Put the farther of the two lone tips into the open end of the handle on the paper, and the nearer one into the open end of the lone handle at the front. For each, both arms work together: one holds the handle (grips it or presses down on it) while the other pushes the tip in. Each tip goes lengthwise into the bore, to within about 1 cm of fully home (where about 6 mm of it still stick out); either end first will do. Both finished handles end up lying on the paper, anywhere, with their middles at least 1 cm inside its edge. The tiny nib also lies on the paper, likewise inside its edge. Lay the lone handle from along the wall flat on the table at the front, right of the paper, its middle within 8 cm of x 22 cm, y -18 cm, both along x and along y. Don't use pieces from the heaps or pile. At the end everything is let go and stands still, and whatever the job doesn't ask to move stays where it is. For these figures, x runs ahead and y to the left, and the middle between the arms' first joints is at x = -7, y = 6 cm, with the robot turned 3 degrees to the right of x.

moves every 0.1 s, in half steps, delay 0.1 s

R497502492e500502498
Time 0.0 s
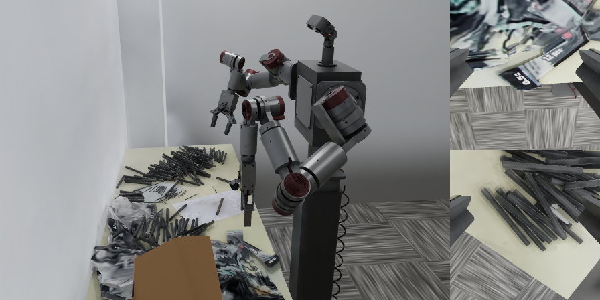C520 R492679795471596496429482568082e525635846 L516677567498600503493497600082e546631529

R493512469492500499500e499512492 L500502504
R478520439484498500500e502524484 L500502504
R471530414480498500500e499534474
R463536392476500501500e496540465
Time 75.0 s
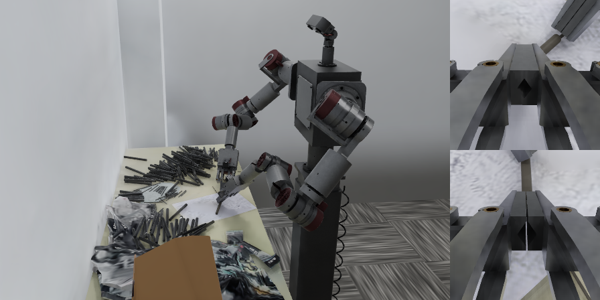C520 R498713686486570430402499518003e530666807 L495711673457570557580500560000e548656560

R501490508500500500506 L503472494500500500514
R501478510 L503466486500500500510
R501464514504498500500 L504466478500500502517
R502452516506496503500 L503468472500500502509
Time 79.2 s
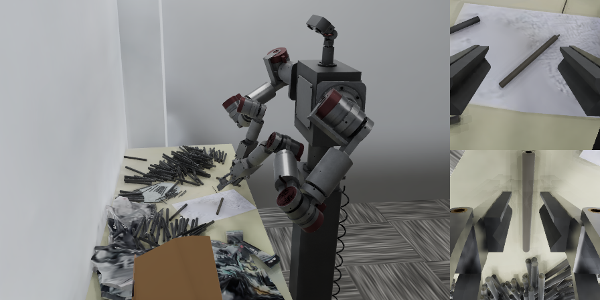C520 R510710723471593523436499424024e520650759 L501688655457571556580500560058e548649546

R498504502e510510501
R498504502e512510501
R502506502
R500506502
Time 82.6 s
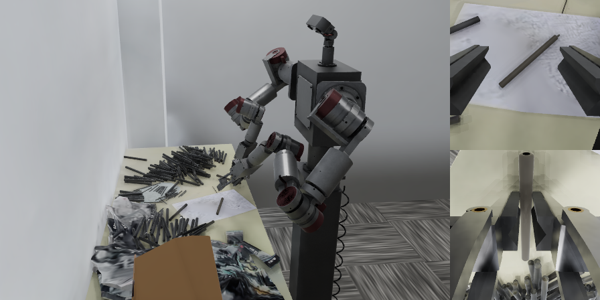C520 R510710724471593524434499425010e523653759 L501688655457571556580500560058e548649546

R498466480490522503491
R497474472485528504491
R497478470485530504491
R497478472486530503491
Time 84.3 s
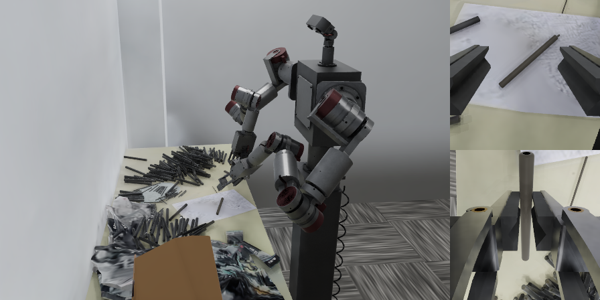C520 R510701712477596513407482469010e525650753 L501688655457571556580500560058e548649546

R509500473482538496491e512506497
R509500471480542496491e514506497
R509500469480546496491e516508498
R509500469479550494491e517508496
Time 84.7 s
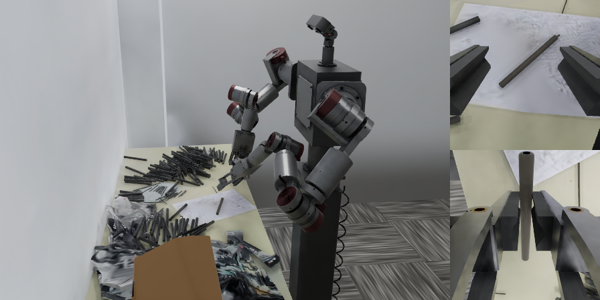C520 R511701706482598505402482503010e528651752 L501688655457571556580500560058e548649546

R509498469479552492491e518508498
R507498471479556490491e519508496
R505498468479560488491e519508496
R503500470481562488491e519506496
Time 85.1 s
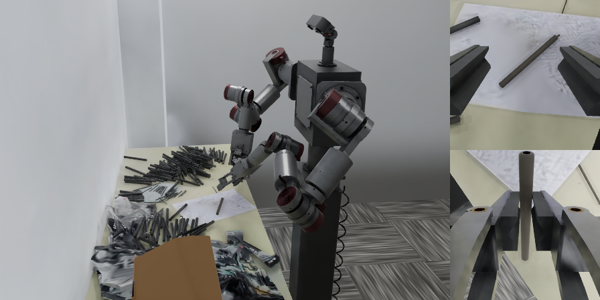C520 R512700699489599495412493547010e531652751 L501688655457571556580500560058e548649546

R503500472481564486491e519506496
R501500476484566484491e521506496
R498502478484566482491e521506496
R498504478486568480491e521506496
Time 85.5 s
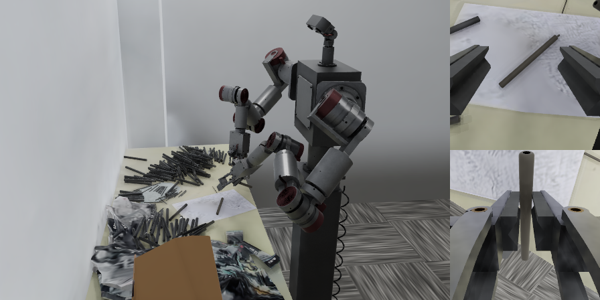C520 R512700694496599485446510584010e535654750 L501688655457571556580500560058e548649546

R498506482488568479491e521506496
R496506485488568479491e520506498
R493508487490568479491e518506498
R493510491492566477491e518504498
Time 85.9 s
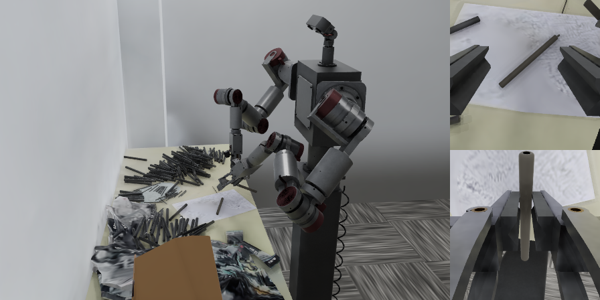C520 R511701691501597477498523597010e539655750 L501688655457571556580500560058e548649546

R493510493492564477491e518504498
R492512495494564477491e518504498
R492514499497560476491e516504498
R494516501497556476491e514504499
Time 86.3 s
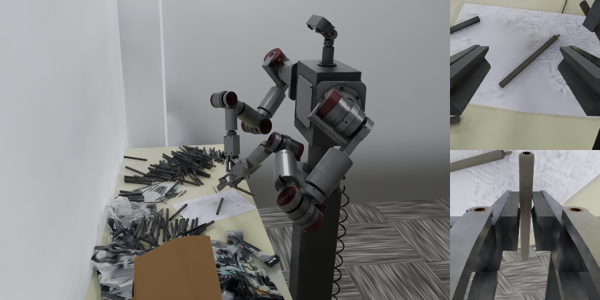C520 R508703690505596471547523585010e542656749 L501688655457571556580500560058e548649546

R494518501498556478491e516506502
R494518503498552480491e516504500
R495516506498546480491e514504499
R497516506500542482491e512502499
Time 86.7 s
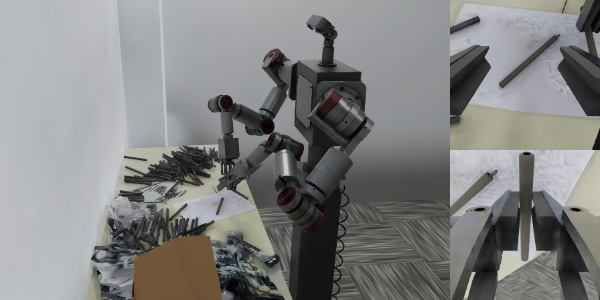C520 R507707690508594467579514559010e545656749 L501688655457571556580500560058e548649546

R497516506502538484491e510502499
R499516506502532484491e508502499
R497512506501526486491e506502501
R497510506501522490491e506502501
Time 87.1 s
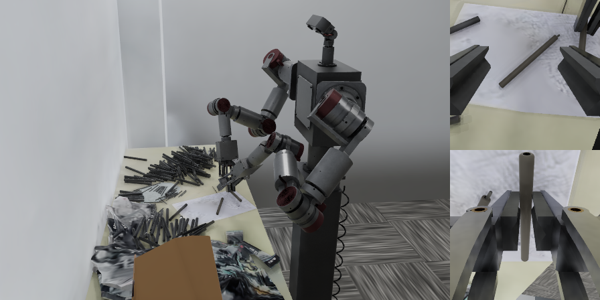C520 R506710692510593465593504537010e547657749 L501688655457571556580500560058e548649546

R500508504501516494491e506502501
R502506502500508496491e506502501
Re502500500
hold
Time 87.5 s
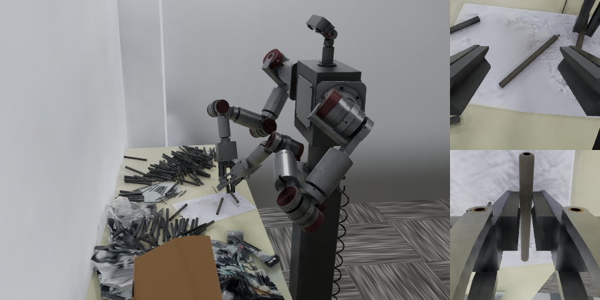C520 R506711692510593465595501530010e547657749 L501688655457571556580500560058e548649546

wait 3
R500502500
R500504500
R500504500
R500506500e483514526
R500506500e477518532
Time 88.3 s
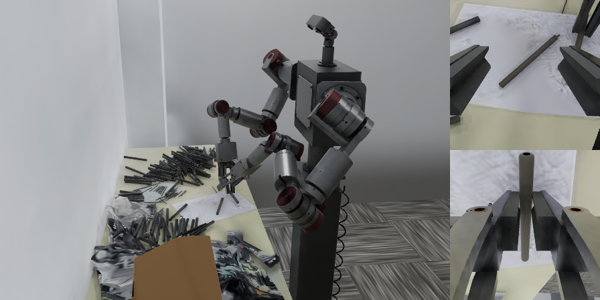C520 R507711691511593464596500530010e547657750 L501688655457571556580500560058e548649546

R495508508
R498506502
R500506500
R500504500e481512526
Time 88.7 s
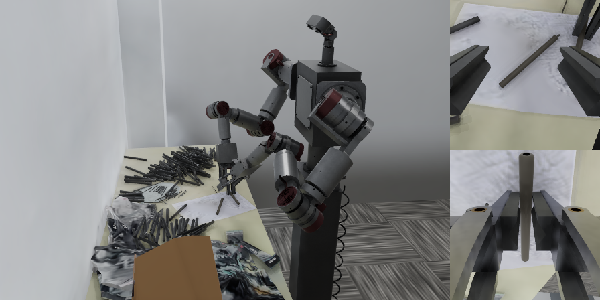C520 R506712691510593464595501530010e544659754 L501688655457571556580500560058e548649546

R502504500e477514532
R495508506
R498506504
R500504502
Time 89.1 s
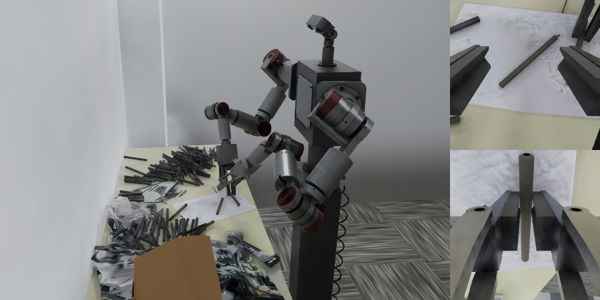C520 R507713691511593464595501530010e542661758 L501688655457571556580500560058e548649546

R500506500e488506519
R500506500e483508524
R496506504
R500500500
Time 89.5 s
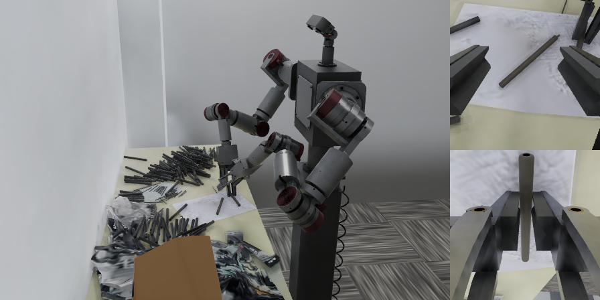C520 R507714691511593464595500530010e540661760 L501688655457571556580500560058e548649546

R500500500
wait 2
R500498500
R500496500
R500498502500500500516
R500500500500500500516e493502507
R500500500500500500513e493500507
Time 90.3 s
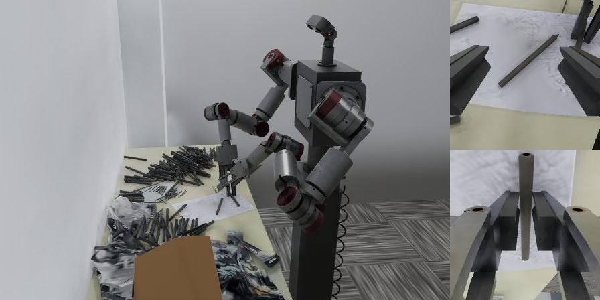C520 R507714691511593464595501530022e539661760 L501688655457571556580500560058e548649546

hold
hold
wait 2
R500488500
R500476500
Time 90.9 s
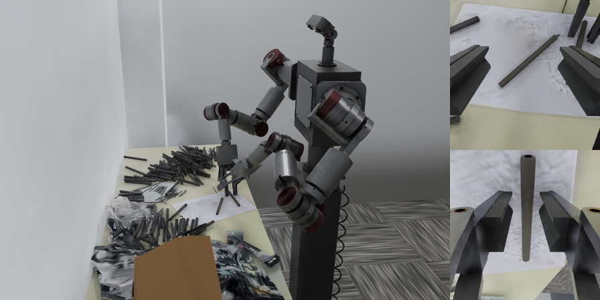C520 R507713691511593464595501530024e538661760 L501688655457571556580500560058e548649546

R503466510502490502500
R504460523505480507500
R503462530509472509500e455482509
R502466534511468511500e450482513
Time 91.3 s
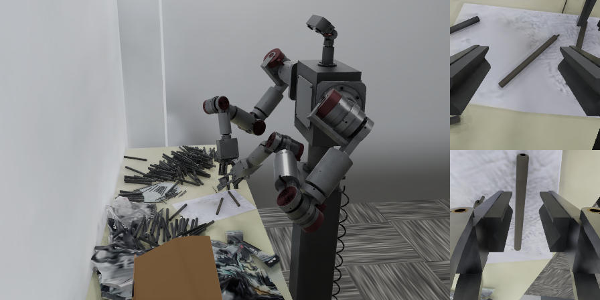C520 R508706695512594469591502542024e534659760 L501688655457571556580500560058e548649546

R499476532509474509500
R500482522505482507500
R501490512502490504500
R500496504
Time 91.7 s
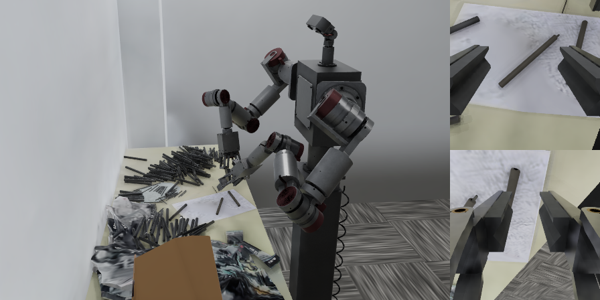C520 R509702700511596475584505555024e528656761 L501688655457571556580500560058e548649546

hold
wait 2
R495500506e495500506
R483500524499494508500e487506527
R472500551498486516500e476512556
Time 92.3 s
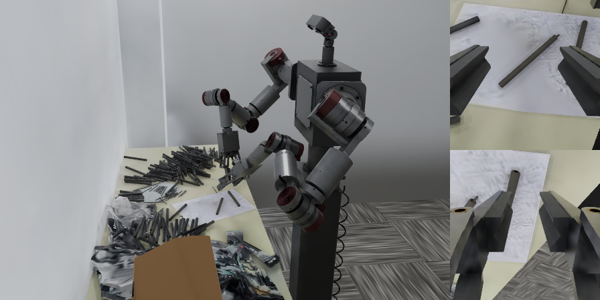C520 R507701701509596474582508556024e527657765 L501688655457571556580500560058e548649546

R471504579502478520500e469514583
R481510605506470521500e467512603
R497518626510464521500e471508620
R517526643516460518500e478504628
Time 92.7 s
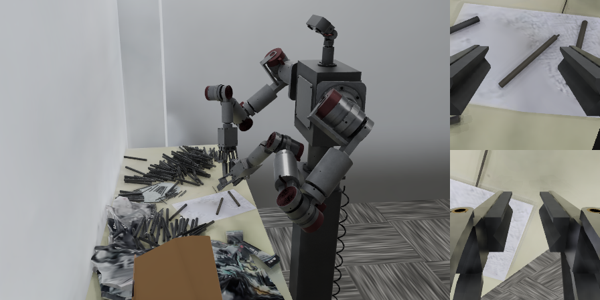C520 R504703720499597477566517573024e521659783 L501688655457571556580500560058e548649546

R536532653523456512500e485494627
R550532654525456507500e493488620
R553528644524462503500e501486605
R548522618520472500500e505486583
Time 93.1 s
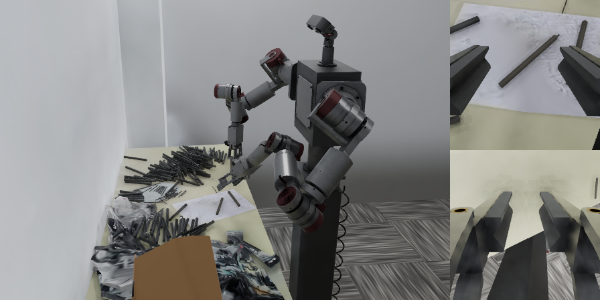C520 R514709750498600493538507592024e519658805 L501688655457571556580500560058e548649546

R532514574512484499500e505490551
R513506530504494498500e502496520
R501500508
hold
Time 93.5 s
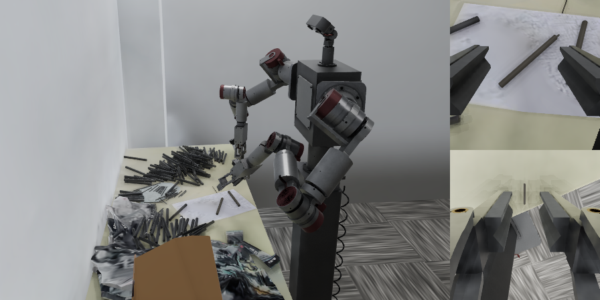C520 R518711760499600498531502595024e520656813 L501688655457571556580500560058e548649546

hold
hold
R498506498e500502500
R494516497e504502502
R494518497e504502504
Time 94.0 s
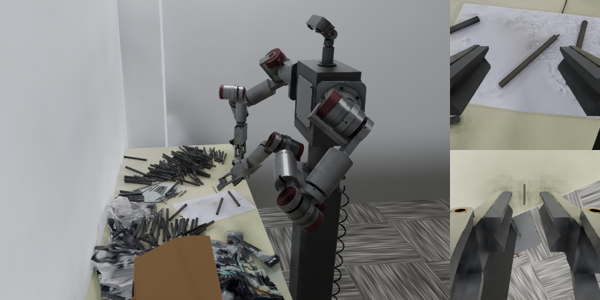C520 R518712759499600498531502595024e520656814 L501688655457571556580500560058e548649546

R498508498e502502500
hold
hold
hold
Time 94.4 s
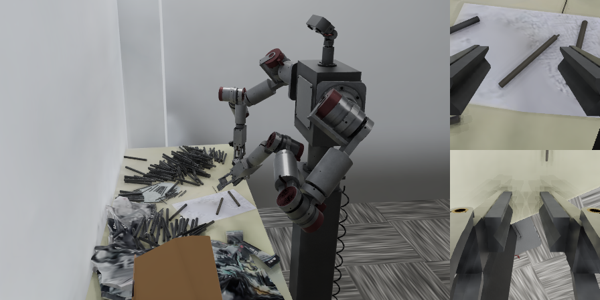C520 R517713759499600498531502595024e520657814 L501688655457571556580500560058e548649546

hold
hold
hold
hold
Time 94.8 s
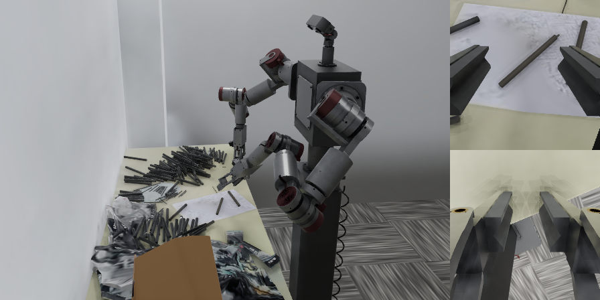C520 R517713759499600498531502595024e520657814 L501688655457571556580500560058e548649546

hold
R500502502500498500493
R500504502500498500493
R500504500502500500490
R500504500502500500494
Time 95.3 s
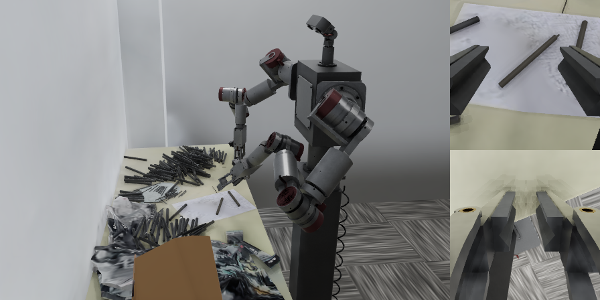C520 R517714760499600499531501595016e520656815 L501688655457571556580500560058e548649546

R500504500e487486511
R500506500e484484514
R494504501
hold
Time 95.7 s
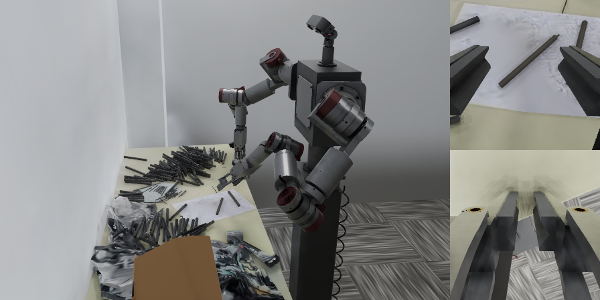C520 R517715759499600500530501595013e519655815 L501688655457571556580500560058e548649546

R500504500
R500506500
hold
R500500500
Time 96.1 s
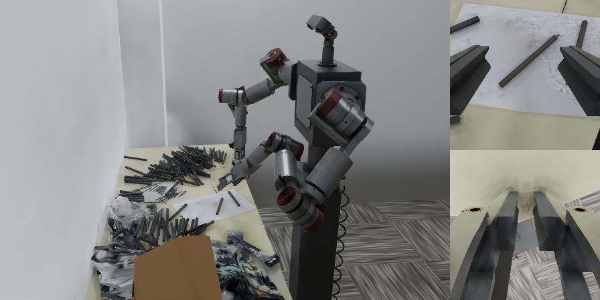C520 R517715759499600499531501595013e518655815 L501688655457571556580500560058e548649546

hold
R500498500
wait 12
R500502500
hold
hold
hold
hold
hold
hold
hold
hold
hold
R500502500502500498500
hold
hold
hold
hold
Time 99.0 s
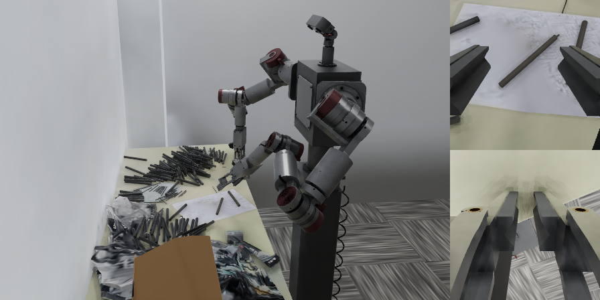C520 R517715759500600500531500595013e518655815 L501688655457571556580500560058e548649546

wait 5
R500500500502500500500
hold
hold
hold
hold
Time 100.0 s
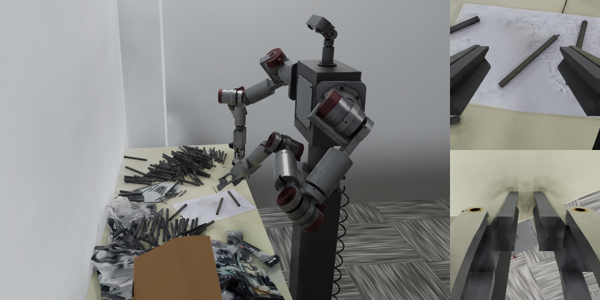C520 R517715759500600501530499595013e518655814 L501688655457571556580500560058e548649546

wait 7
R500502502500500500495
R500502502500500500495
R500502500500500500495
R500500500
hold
